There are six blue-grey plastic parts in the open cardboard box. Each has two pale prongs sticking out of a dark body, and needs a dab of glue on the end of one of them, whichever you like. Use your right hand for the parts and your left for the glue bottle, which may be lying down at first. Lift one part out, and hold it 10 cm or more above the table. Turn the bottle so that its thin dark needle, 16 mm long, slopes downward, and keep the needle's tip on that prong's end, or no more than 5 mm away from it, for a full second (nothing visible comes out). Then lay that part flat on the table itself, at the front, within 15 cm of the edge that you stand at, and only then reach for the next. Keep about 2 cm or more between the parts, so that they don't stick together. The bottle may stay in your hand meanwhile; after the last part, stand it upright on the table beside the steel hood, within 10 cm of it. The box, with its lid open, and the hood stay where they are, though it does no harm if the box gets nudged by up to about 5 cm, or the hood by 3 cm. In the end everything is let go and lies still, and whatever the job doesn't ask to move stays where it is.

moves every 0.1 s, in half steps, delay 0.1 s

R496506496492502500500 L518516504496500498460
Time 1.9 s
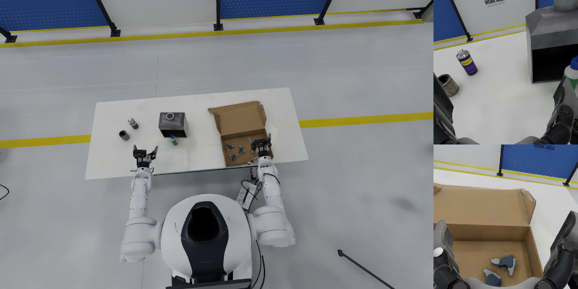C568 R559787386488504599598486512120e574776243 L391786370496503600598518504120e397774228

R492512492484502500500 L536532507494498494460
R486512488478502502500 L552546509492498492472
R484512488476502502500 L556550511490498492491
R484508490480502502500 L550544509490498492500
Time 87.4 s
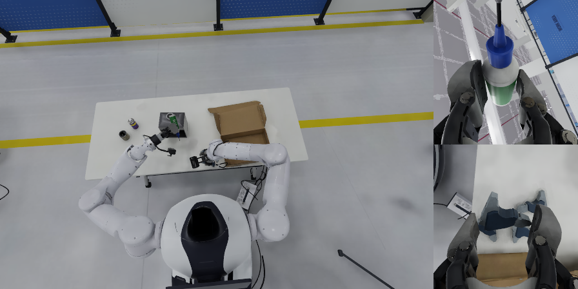C568 R475816352469595507468483593062e560719323 L441759384579498561470585543036e365733275

R500550498493478472490 L494498504
R504546502493480474490 L494498504
R508532506496490482490 L494498504
R508528502498492488490 L496498504
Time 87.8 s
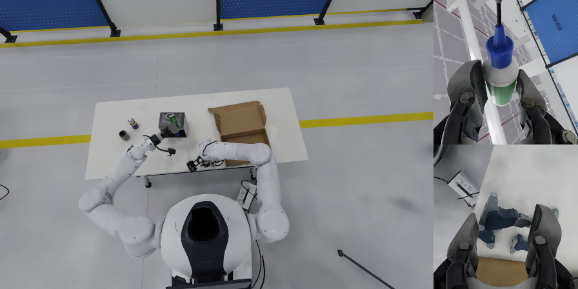C568 R473824351485599499451493587062e546721324 L441759385579498561470585543036e365733275

R508528502498492488490
R506526500496494490490
R506522502498494492490
R508520502498496492490
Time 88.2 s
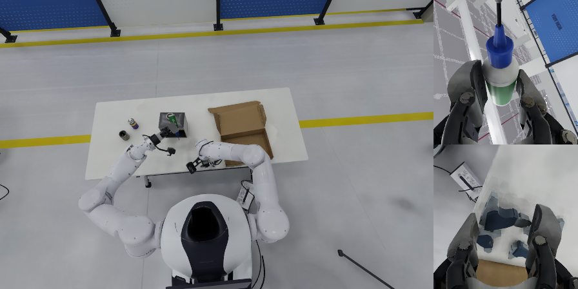C568 R473828351492600497446498584062e540724324 L440758385579498561469585543036e365733275

R506518498498498494490
R506518500
R506518502
R504514500500500498514
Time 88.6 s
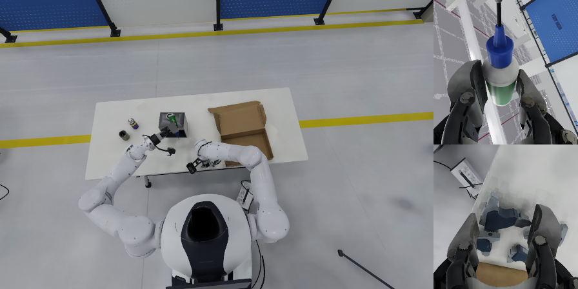C568 R474831351494600496445500583062e538725323 L440758385579498561469585543036e365733275

R506508498500500500511
R506506498500500500508e498492502
R506504500e496492500
R504502502
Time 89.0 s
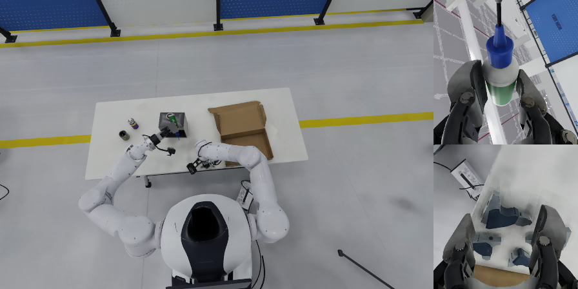C568 R474832351494600496445500583072e537725323 L440758385579498561469585543036e365733275

R504502502
hold
hold
hold
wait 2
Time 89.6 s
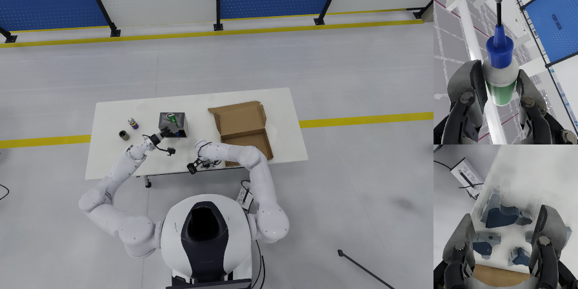C568 R474833351495600496445500583072e537725323 L440758385579498561469585543036e365733275

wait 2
R500484500
R502466500
R518450508506508504500
R532442513510516508500
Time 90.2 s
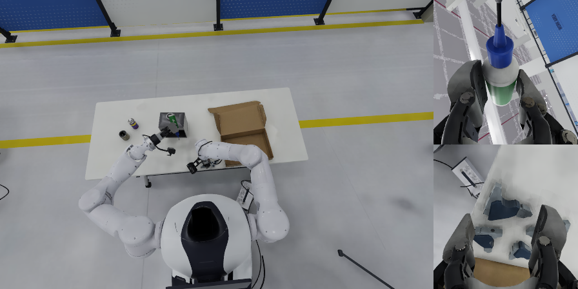C568 R475828351494600497446500584072e540722324 L440758385579498561469585543036e365733275

R552442515514522512500
R560444515516526514500
R564454513516526514500
R558462513514524514500
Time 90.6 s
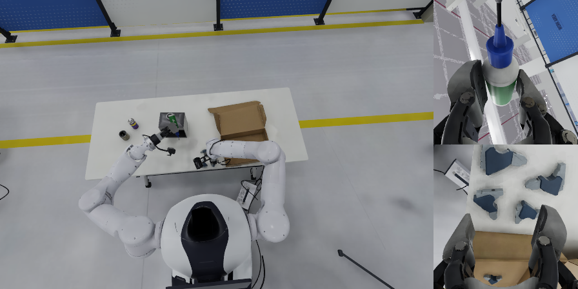C568 R487818356487599509463486592072e557714324 L440758385579498561469585543036e365733275

R544474507510518510500
R548482509504518506500
R558486513498520504500
R568486519496524504500
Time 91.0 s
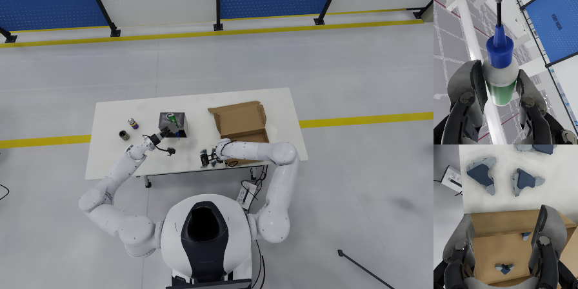C568 R497813359483597517478479595072e571710321 L440758385579498561469585543036e365733275

R568490519496522504500e557506475
R570494519494522502500e553512473
R566496519494522504500
R540498513496514504500
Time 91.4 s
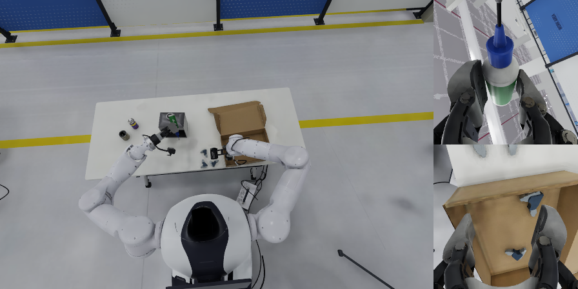C568 R512811363483597516495482598072e582711316 L440758385579498561469585543036e365733275

R544500513496516504500
R556500515494520504500
R573500525494524504500
R546500515496514502500
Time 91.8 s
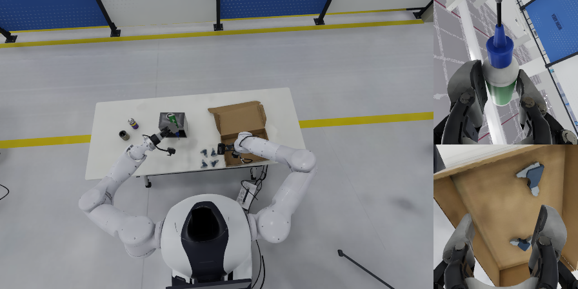C568 R523811365482597515508486599072e588711312 L440758385579498561469585543036e365733275

R548502515496514502500
R558502517494518506500
R577504524492524506500
R548504513494514502500e518514484
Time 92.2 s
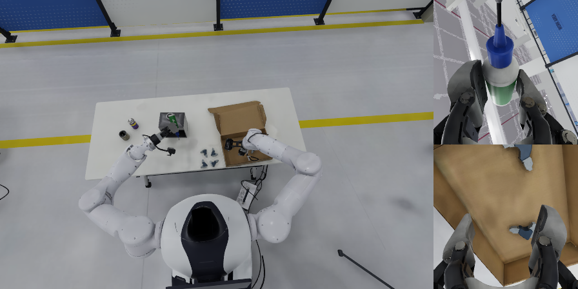C568 R534811369481597513521491597072e593712308 L440758385579498561469585543036e365733275

R544514513496514502500e516520486
R550520515496520506500
R564524519494524506500
R544518513496516504500
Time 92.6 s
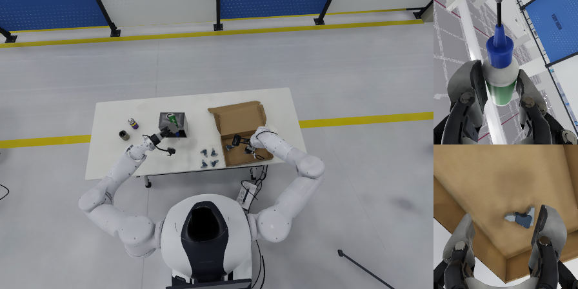C568 R545814372479597512533495594072e596714305 L440758385579498561469585543036e365733275

R532520509498512504500
R528522507498512504500
R530522505498512502500
R522518506498508502500
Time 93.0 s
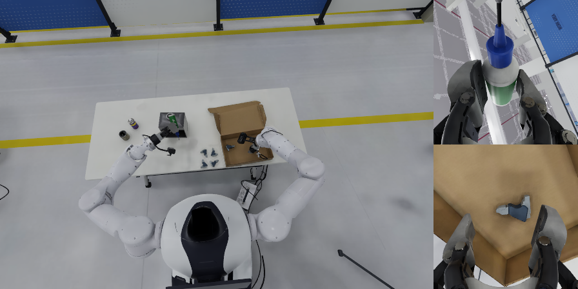C568 R552818374478597513542498591072e597716304 L440758385579498561469585543036e365733275

R518516504498508502500
R514514504498506502500
R512512502498504502500
R512512502498504502500
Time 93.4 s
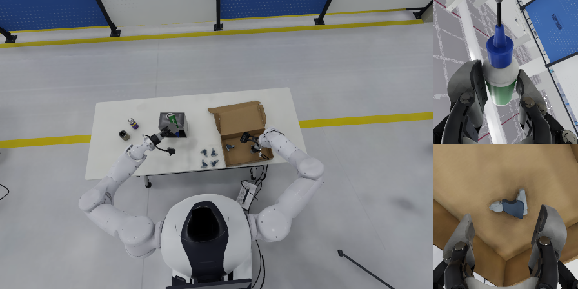C568 R555821375477596513546499589072e596718304 L440758385579498561469585543036e365733275

R510512502498504500500
R510512502500504500500
R506508500
R504504498
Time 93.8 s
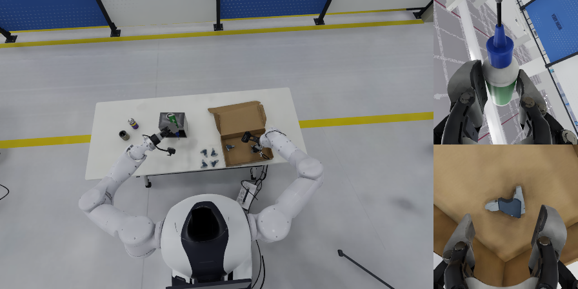C568 R557822376476596513548500588072e596719305 L440758385579498561469585543036e365733275

hold
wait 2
R502528498498502500500
R502554498
R502552498
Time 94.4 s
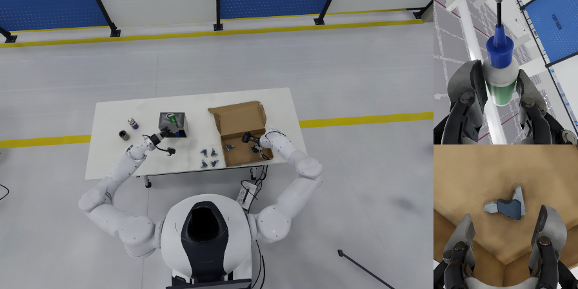C568 R557826376476596513549500587072e595720305 L440758385579498561469585543036e365733275

R504538498
R502522500
R502516498
R502508500500502500477
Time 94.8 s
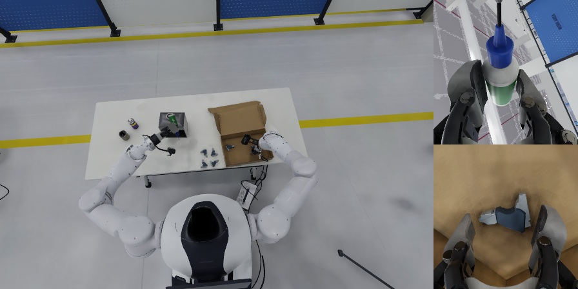C568 R557832375476596513550501587072e593724307 L440758385579498561469585543036e365733275

R502504500500502500477
R500502500500500500486
R500500500500500500488
R500500500500500500488
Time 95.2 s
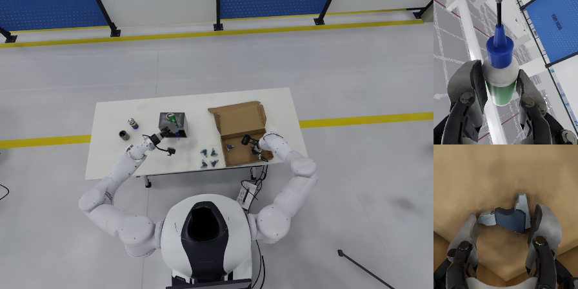C568 R557833375477596513550501587062e593724307 L440758385579498561469585543036e365733275

R500500500500500500488
R500484500 L516508502
R500468500 L534516505500504498490
R488446500504498506490 L548524505500506496490
R474430501508494510490 L550530507500506496490
R476438500506494510490 L540526505
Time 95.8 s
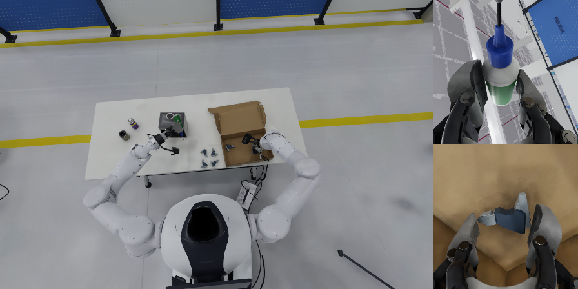C568 R557826375475596513549501587062e596721304 L447761387581496559472585544036e368736279

R468438501508492510490 L538524505500504498490
R462436497508492512490e525492471 L540524507500506498490
R460434497508490514490e523494474 L544524505500506496490
R448446493508490516490 L542526505500504496490
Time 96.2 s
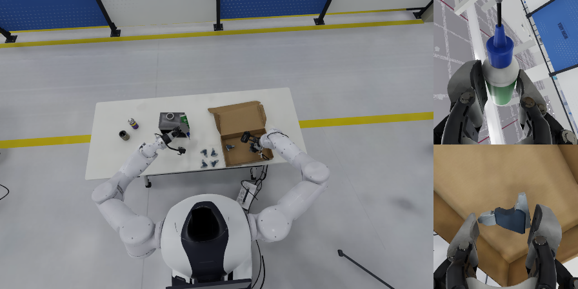C568 R551814374467593517545500589062e601717300 L456765388583494556476586545036e374740284

R438454491508490518490 L544528505500504498490
R436458491508490516490 L544526505500506498490
R436466491506490516490 L542524507500506496490
R430474489506490516490 L542526507500504496490
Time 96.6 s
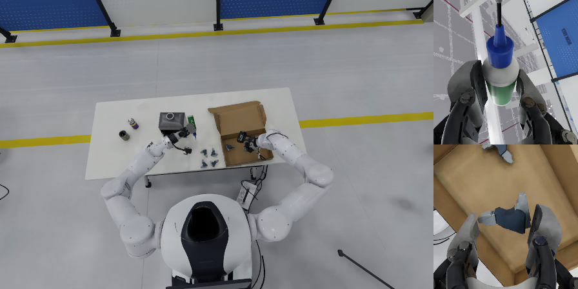C568 R540806372456588519539500592062e603717297 L465769389584491553480586547036e381744289

R430480487506490514490 L542526505500504498490
R428486485506490514490 L542526503500506498490e542528513
R426486486504490514490 L544526503502506498490e546530511
R430486483504490514490e492520506 L542522505502504496490
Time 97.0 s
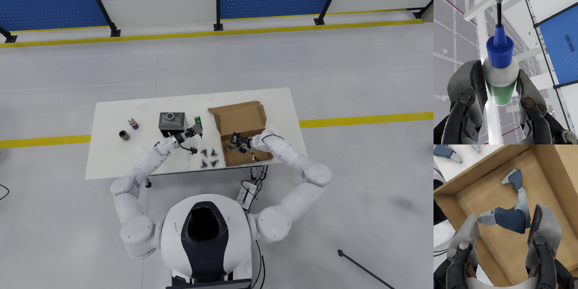C568 R526803370446582519533500594062e602718298 L474774390586489549483586548036e389748292

R428486485504490516490e490524506 L542520503500504496490
R428488485504490516490 L542520499500504496490
R434490487504492514490 L542520497
R458494491502494510490 L526516497500502500490
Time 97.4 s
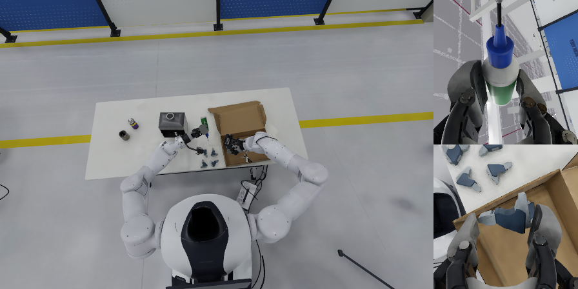C568 R511800367436575517526500596062e600721300 L483777391587486547488586549036e398752295

R466494493500494508490 L520512496500504498490
R466494495502496506490 L520512496
R466494495502496506490 L524510496
R472496495502496506490 L518508494e518516494
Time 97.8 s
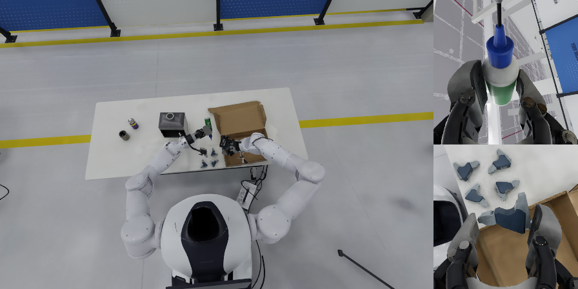C568 R504800366432572516523501597062e598722302 L488778390588485545489586550036e403753296

R478496496502496506490 L514508496500502500490e516516494
R482496498 L510502498
R484496498500498504490 L508502500
R484494498 L508506498500502498490
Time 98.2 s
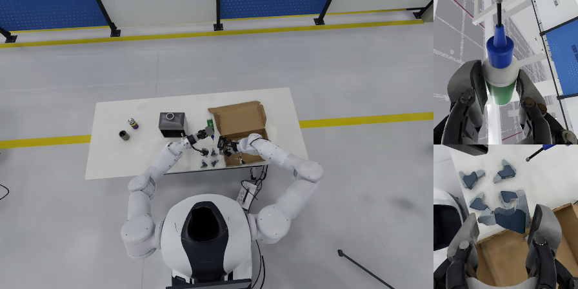C568 R500799365429569515521500598062e596723303 L491779390588485544490586550036e405755296

R484496498500498504490 L510506496
R486496498 L508506498
R492498500 L504504498
R496498502 L502502498
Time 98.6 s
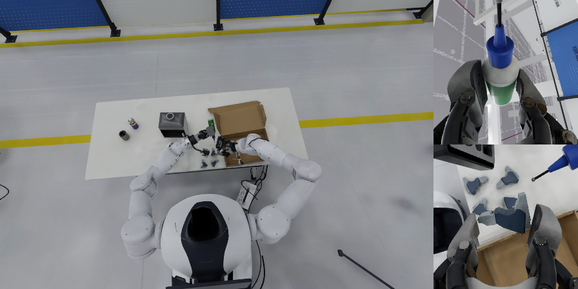C568 R497799364428568514520501598062e596724304 L492780389589484543491586550036e407755296

R498496502
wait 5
L502506494
L502508490
L502508488
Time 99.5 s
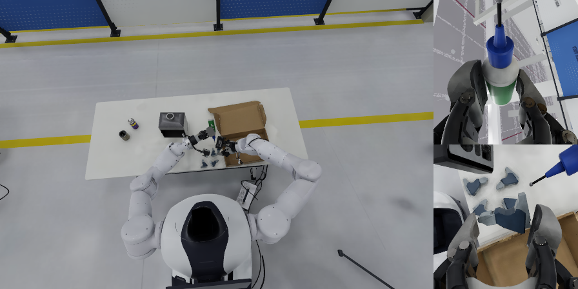C568 R497799364428568514520501598062e595724304 L493780389589484543491586550036e407755296

L502506492
L502506494
L504504496
L506504498
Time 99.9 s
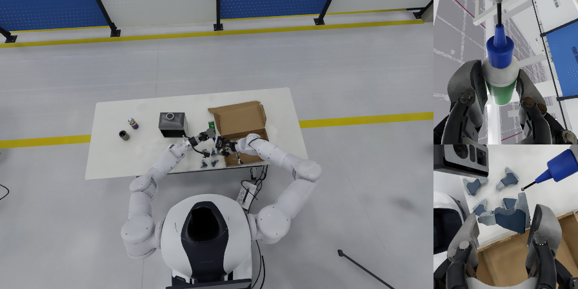C568 R497799364428568514520501598062e595724304 L493782387589484544491586550036e406756295

L506502500
hold
hold
hold
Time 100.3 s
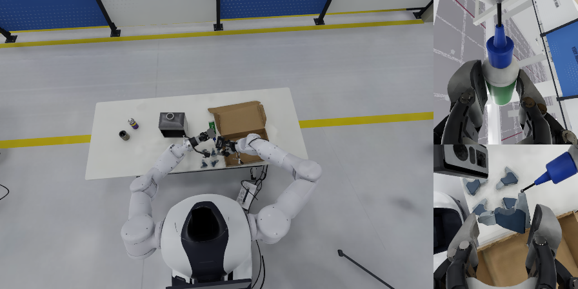C568 R497799364428568514520501598062e595724304 L493782387589484544491586550036e406756295

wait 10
L494488510
L486478520
L464460513
R502502500 L446450501
R502502500 L440448491
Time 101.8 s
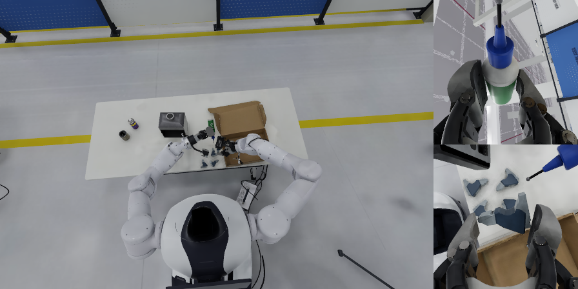C568 R497798364428567514520501598062e595724304 L490778388589485543491586549036e403754295

R486506502500502494490 L446446485
R468510505500504490490 L444446485e441492467
R456510501498504490490 L444448485e445492467
R446514503496506486490 L442446485
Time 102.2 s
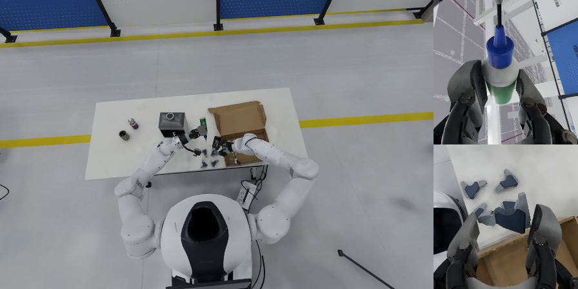C568 R493800365431571515522501598062e592724307 L479768385589485543491586550036e390752290

R436518507496508482490 L442448485
R432516507498510482490 L444448485
R436522509498510482490 L444448485
R436526509496508482490 L442446485
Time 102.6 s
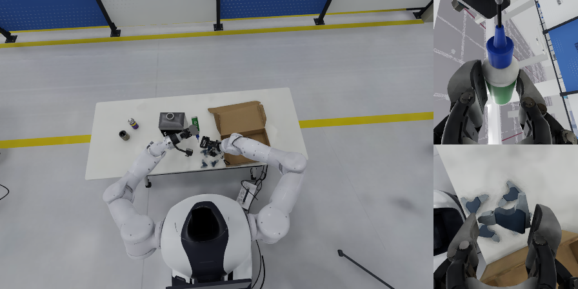C568 R480804365442579517528500596062e580726315 L469759382589485543491587549036e380748284

R438528509496508482490e419524528 L442448485
R440532509494510482490e414528522 L444446485
R438538507494512482490 L444446485
R442540509494510482490 L444446487
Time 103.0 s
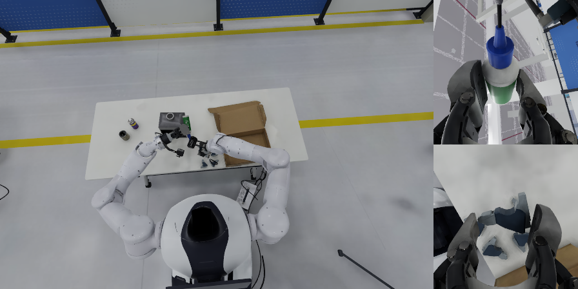C568 R467809367454587517534500594062e563729321 L458750378589485543491587549036e372742279

R452546507494510482490 L442446485
R462554509492512480490 L442446485
R468556507492510482490 L446448487
R482536506496506488490 L466466493
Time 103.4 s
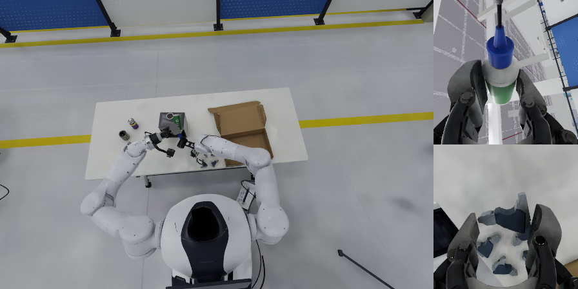C568 R456818367466593515540500592062e544732322 L448740374589484543491587549036e365737273

R500536504496506490490 L484484500e496502490
R506540504496506492490 L494494502e502508496
R506542500496504492490 L494494502
R506536500496502494490 L494496502
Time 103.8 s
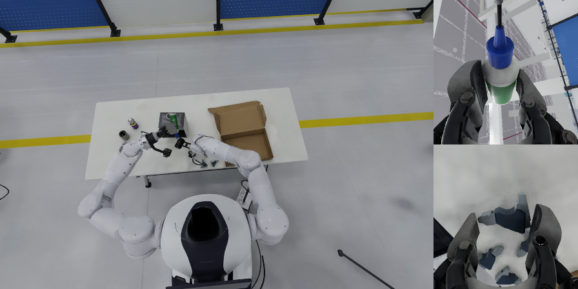C568 R454824368472595513543500590062e534735320 L445738374589484543491586550036e364736271

R504528500498502494490 L494496502
R506524500498504494490 L496496502
R504522500 L496496502
R506516500
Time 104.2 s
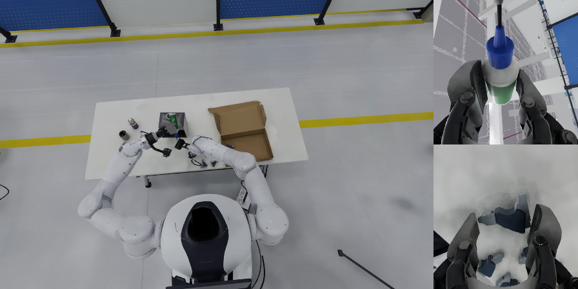C568 R454829368475596512544500590062e530737318 L445737374589484543491586550036e364736271

R504516500
R504518500
R504518498
R504512500500500498514
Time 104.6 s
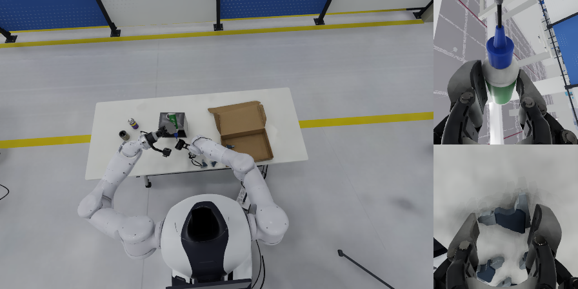C568 R454831368475596512545501589062e528738317 L444737374589484543491586550036e364736271

R504508500500500498511
R504506500500500498508
R504506500
R504504500
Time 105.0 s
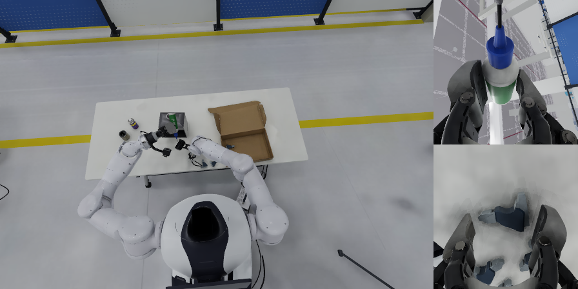C568 R454832368475596512545501589072e527739317 L444737374589484543491586550036e364736271

R504504500
R504504500
hold
hold
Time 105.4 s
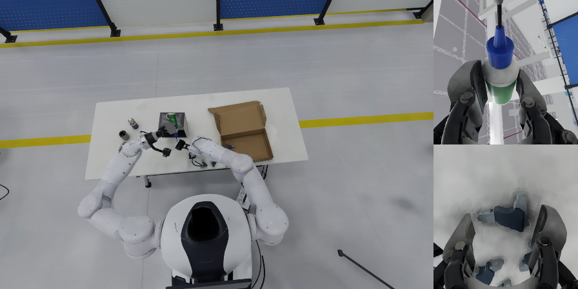C568 R455833368476596512545500589072e527739317 L444737374589484543491586550036e364736271

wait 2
R502484500
R502468500
R516442506502496502486
R530426507502492502486
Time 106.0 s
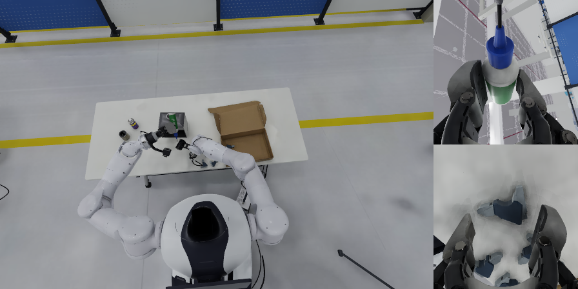C568 R456829368477597511544500590070e531737318 L444737374589484543491586550036e364736271

R556420515504488500491
R566422513504484500500
R570444513504484500500
R564462513504486502500e572486501
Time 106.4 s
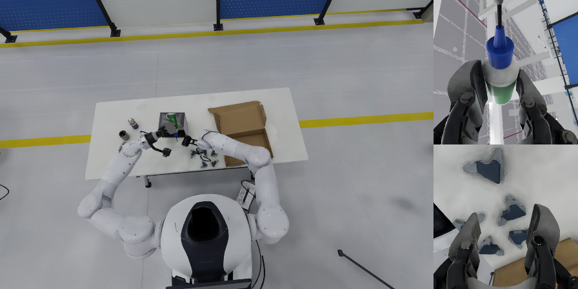C568 R469816371477597511536498593058e547729323 L444737374589484543491586550036e364736271

R562474511502486502500e564494495
R562482509500488502500
R564490511502490500500
R566492513502490500500
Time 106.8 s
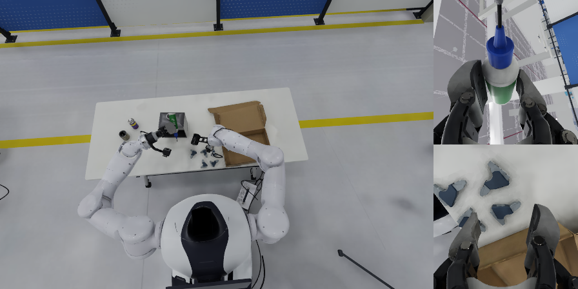C568 R483812373476596510527497596058e560726322 L444737374589484543491586550036e364736271

R568496511500488500500
R568496513500488502500
R568498515500488502500
R568502515500488500500
